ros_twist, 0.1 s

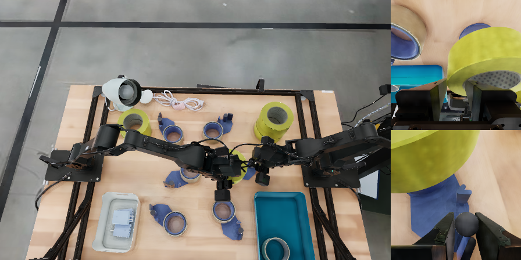R 16 -192 42, 12 56 -82, 98 -21 1, 19. L -66 -102 108, 0 -55 -83, 100 0 0, 26. Camera -305 20 1040, 42 1 -91, 2 -100 0

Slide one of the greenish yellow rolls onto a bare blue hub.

right_twist: {linear: {x: 0.000, y: 0.000, z: 0.000}, angular: {x: 0.00, y: 0.00, z: 0.00}}
right_gripper: {position: 0.000}
left_twist: {linear: {x: 0.002, y: -0.010, z: -0.018}, angular: {x: -0.02, y: 0.01, z: -0.04}}
left_gripper: {position: 0.000}
